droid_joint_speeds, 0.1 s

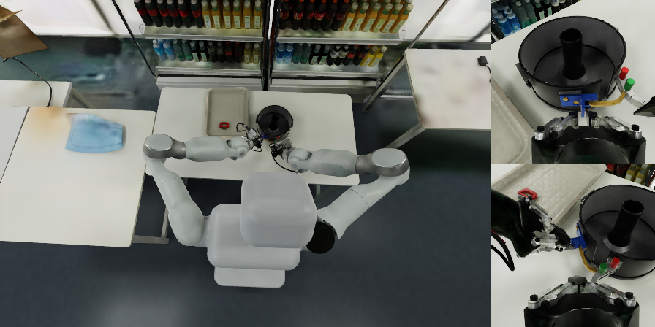R joints -137 -41 73 119 106 -9 28, 477 -91 71, 51 36 -78, 58 -82 0, 0. L joints -22 -58 81 -102 -102 20 -32, 537 -39 50, 50 -41 -76, -66 -75 -4, 14. Camera -42 17 1303, 32 2 -95, 3 -100 -1

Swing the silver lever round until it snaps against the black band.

[-0.05, -0.03, -0.01, -0.05, -0.03, 0.04, -0.01, 1.00, 0.01, -0.02, 0.00, 0.01, -0.01, 0.00, -0.02, 1.00]
